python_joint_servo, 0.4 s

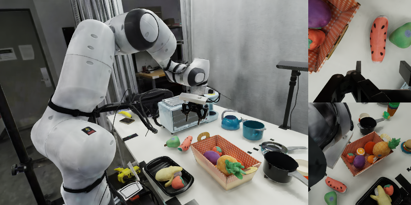R joints 26 31 -6 -101 13 126 -16, 579 253 177, -16 10 -98, -47 87 16, 64. Camera 34 -410 614, 41 85 -33, 87 -47 -13
arm.servo_j([0.458, 0.537, -0.107, -1.762, 0.232, 2.196, -0.273])
arm.gripper.move(0.064)

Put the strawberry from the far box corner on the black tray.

arm.servo_j([0.392, 0.308, -0.141, -2.296, 0.115, 2.887, -0.639])
